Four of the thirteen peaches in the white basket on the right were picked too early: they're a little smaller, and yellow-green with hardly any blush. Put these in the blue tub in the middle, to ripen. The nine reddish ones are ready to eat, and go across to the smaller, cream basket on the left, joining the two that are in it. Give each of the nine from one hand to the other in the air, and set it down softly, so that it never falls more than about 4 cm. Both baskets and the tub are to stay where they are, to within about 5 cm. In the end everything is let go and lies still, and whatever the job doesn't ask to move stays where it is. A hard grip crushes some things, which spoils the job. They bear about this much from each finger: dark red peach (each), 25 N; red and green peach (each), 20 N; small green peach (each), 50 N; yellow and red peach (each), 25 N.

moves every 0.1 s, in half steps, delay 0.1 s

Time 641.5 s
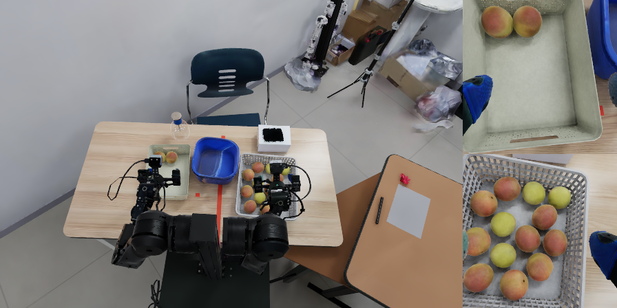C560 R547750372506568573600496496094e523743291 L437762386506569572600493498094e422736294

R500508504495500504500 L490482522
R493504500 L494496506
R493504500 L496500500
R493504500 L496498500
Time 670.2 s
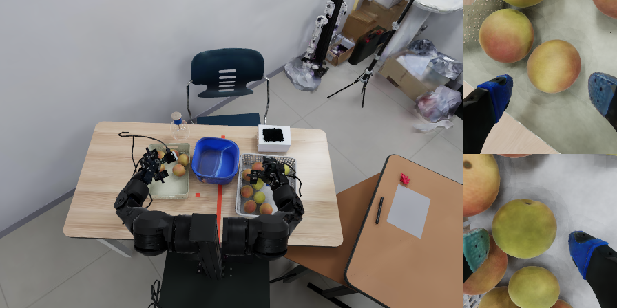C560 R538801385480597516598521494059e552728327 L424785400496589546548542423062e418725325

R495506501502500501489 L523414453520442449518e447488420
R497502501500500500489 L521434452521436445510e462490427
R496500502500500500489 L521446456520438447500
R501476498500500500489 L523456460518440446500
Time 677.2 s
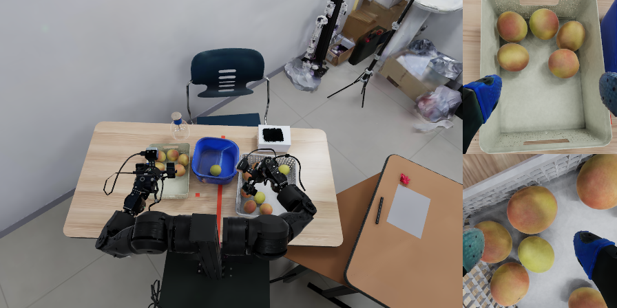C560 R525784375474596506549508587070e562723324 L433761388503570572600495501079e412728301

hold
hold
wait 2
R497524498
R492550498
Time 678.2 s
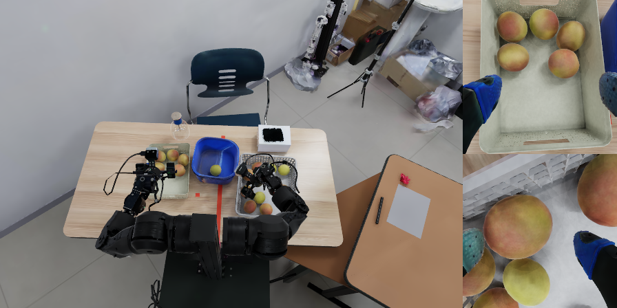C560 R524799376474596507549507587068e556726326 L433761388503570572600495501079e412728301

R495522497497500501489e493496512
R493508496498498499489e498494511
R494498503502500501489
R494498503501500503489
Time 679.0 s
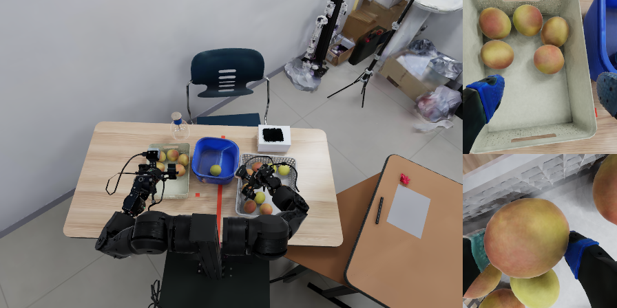C560 R525793374475597505549508587051e559724325 L440760386518570569598483491075e412728299

R457382507531482523505 L584498459489530459500
R417400503552472535500 L590498457488532456500
R389432488558466543500 L591498456488534456500
R383456483560464544500e512508463 L591500456488534456500
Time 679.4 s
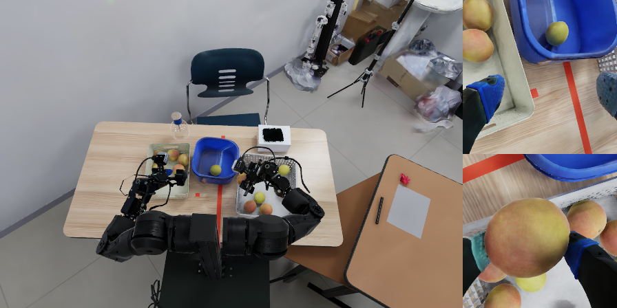C560 R511772377453583529535487593051e567721319 L459758377555562556583453470075e414730297

R387466483556466542500e499516474 L582502458487530458500
R393468482556466539500 L580502461487528462500
R413474486544474532500 L562500473491522472500e539532504
R429482487531480527500 L548498482494516478500e542532504
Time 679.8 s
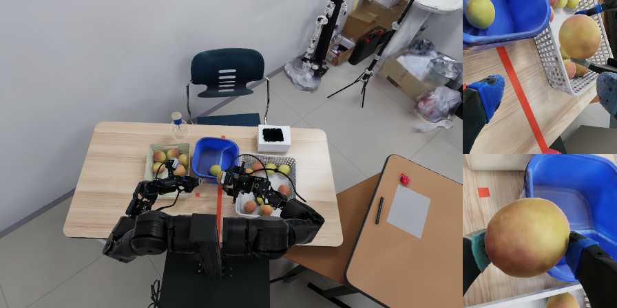C560 R491766374426552542521458588051e567724315 L475759368579550536561432460075e418733297

R467492497515492514500 L525494496497506485500
R488498497501498505500 L508496502
R496498500 L499498506
R494496499 L500498504
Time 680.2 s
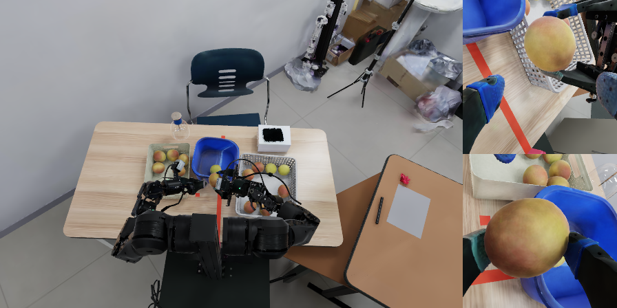C560 R487766373422546542520454586051e565726314 L478758367583545533555427460075e422736297

R494496499
R496496500
R496498500
hold
hold
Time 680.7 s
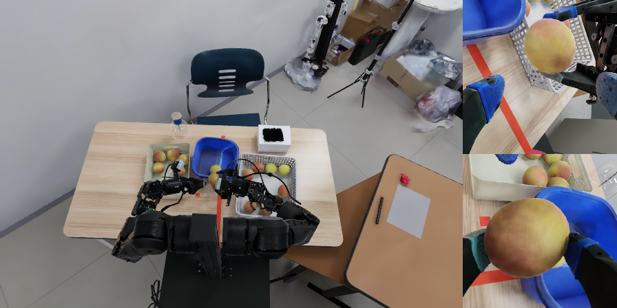C560 R487765373421545542520454587051e565726314 L478758367583544534555427459075e422736298

L518510506
L535518511
R500500500500500500508 L557524517
L565528524e557528526
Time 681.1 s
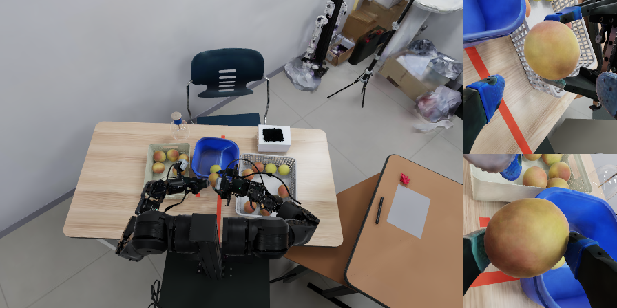C560 R487765373421545542520454586051e564726314 L483761369583545533556428459075e426738300

L553520520501500498494e551522520
L543512513499500497494
L522506506500500500489
L510502503500500500489
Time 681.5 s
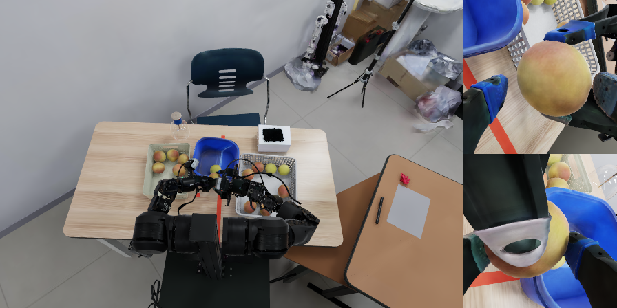C560 R487765373421545542520454586051e564726314 L491765372583545533555427459066e432741303

L502500501500500500489
L500502500500500500489
L501502498500500500489
L500504500499500502493
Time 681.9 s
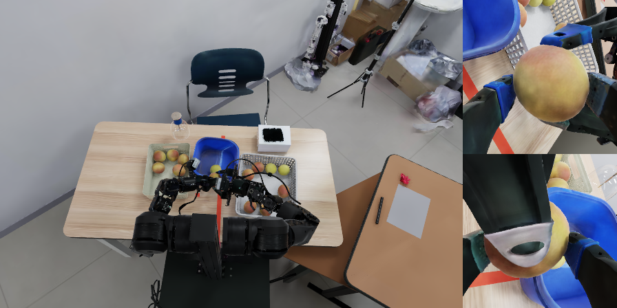C560 R487765373421545542520454586051e564726314 L491764372583544533555427459053e433741303

L500502500499500502494
L500502500500500500495
L500502500500500500495
R500500500500498500523 L498502499500500500505
R503500499502498501523
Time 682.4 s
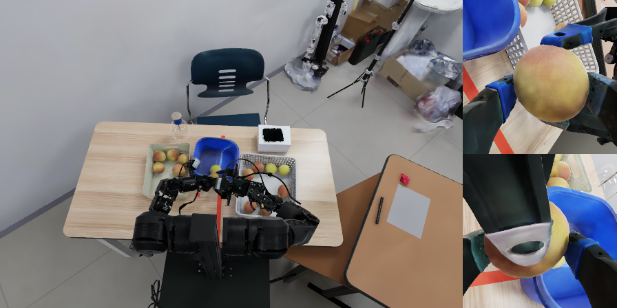C560 R487765373421545542520454587060e565726314 L491765373583545533556428459051e432741303

R529502498498502499513 L474500501497498501500
R555506497497506498500 L448500502
R584518498476534493500 L403516511473478507500
R597532492456558493500 L374532517446458513500
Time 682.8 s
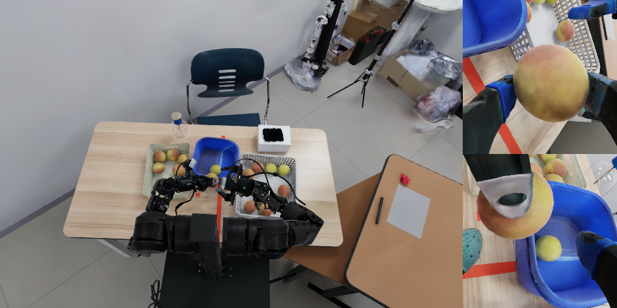C560 R496766374426548547529459587073e568724311 L483766373580549534559425470051e430740304

R591534486448566493495 L367538518433450516500e482490511
R586536487447570492495 L371538520430448517500e487490530
R578532485448570493492e500506472 L379536529431446515500
R578532485447570492495e492512482 L380540535433446516500
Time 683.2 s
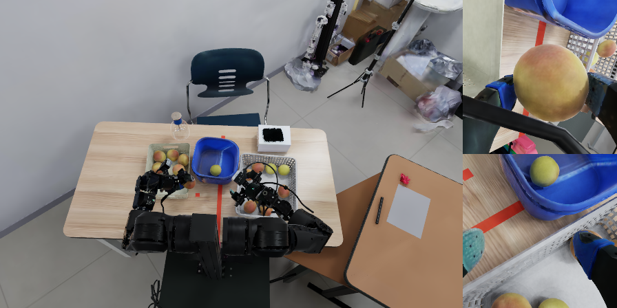C560 R514772372456570556570488571067e571722305 L457777375561575526567434535051e427738309

R575532486446570494500 L418566545448458514500
R572530488449570496500 L460588553464472509500
R573532489450568494500 L505578547483488502500
R574530492450568494500 L530556543
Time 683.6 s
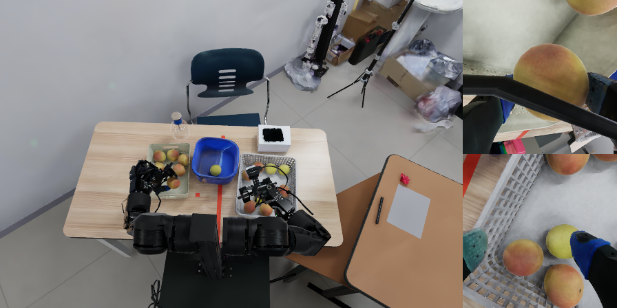C560 R529779369484591539596504528064e569724305 L444795382548587514560456567051e428733323

R559524495459554495500 L531532534
R543518497470542496500 L525520521
R523510497485522498500e486512508 L513504514
R507504500496506500500e491508499 L508496509
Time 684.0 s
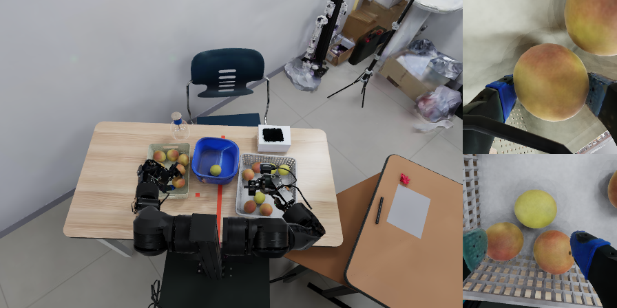C560 R539782368496597522600505496064e566726309 L447801386549586514559455567051e434731332

L505494507
R501504494 L505494507
R501504494 L506496506
R501504494 L504496505
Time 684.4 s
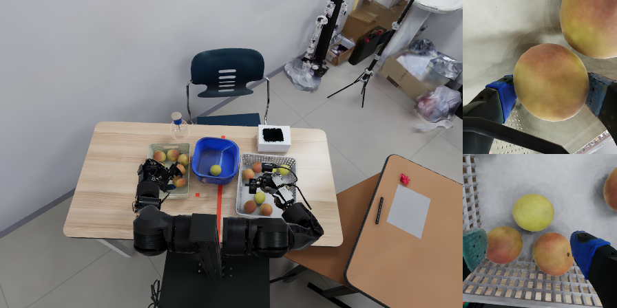C560 R538782369496597523600505496064e566727309 L448800386549586514560455566051e434730333

R502502497 L503498502
hold
hold
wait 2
R500526500 L500498500500500500514
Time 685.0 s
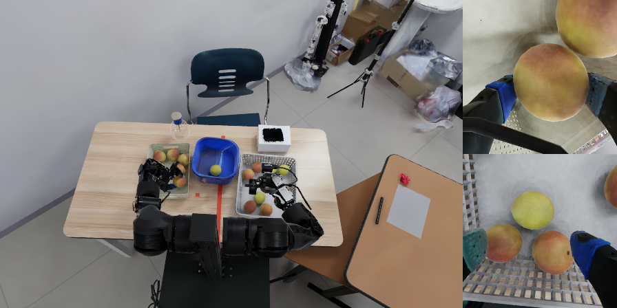C560 R538783368496597522600505496064e565728309 L448800386550586515560454566051e434731332

R497552501498502499500 L500496500500500500511
R494576499 L492476491500500500505
R493584500 L483458478
R498566496498502499494 L461430468510504510518
